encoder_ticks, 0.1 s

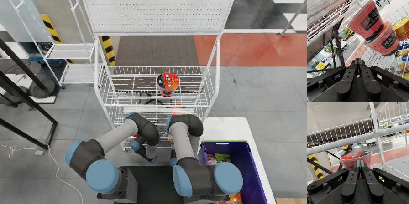R joints -178 31 82 -295 -101 14, 449 -148 589, 99 -16 6, -14 -96 -24, 1. L joints -215 34 63 -272 -92 45, 530 31 504, 79 -60 -10, -48 -52 -70, 1. Camera -112 37 1817, 54 2 -84, 1 -100 -1
23,2399,2975,-1314,897,2203,1,-396,2431,2770,-1041,999,2562,1

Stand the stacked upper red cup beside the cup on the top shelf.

12,2403,2962,-1301,897,2207,0,-415,2417,2766,-1025,1017,2595,1
